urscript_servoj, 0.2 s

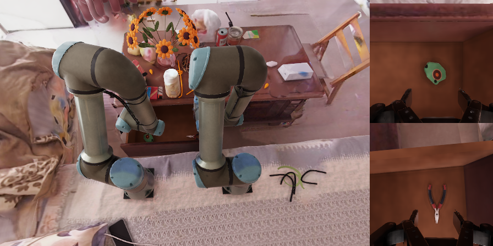R joints 91 -58 143 -176 -90 -82, 357 -89 312, 0 0 -100, -99 11 0, 63. L joints 70 -59 145 -176 -91 -18, 367 241 322, 0 0 -100, 1 100 0, 78. Camera -191 3 1409, 47 0 -89, -5 -100 -2
servoj([1.5909, -1.0178, 2.4928, -3.0634, -1.5728, -1.4304]) # right
rq_move(72) # right
servoj([1.2290, -1.0382, 2.5309, -3.0700, -1.5796, -0.3151]) # left
rq_move(29) # left

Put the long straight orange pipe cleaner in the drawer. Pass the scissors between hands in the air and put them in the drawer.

servoj([1.4837, -1.3262, 2.5415, -2.8311, -1.5290, -1.3968]) # right
rq_move(73) # right
servoj([1.1378, -1.3321, 2.5213, -2.7676, -1.5793, -0.3674]) # left
rq_move(28) # left
